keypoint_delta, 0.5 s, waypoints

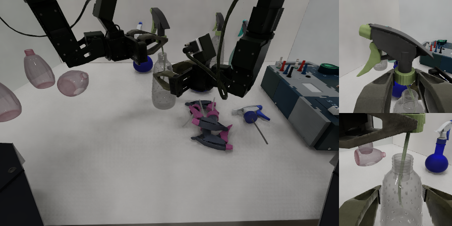R -16 197 453, -76 11 64, 64 -2 77, 55. L -23 117 465, 83 2 55, 55 1 -83, 25. Camera 310, -1 60 80, 100 1 0

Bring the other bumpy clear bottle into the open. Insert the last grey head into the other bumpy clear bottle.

R501501500525499530473500468 L501528492486503521514504479
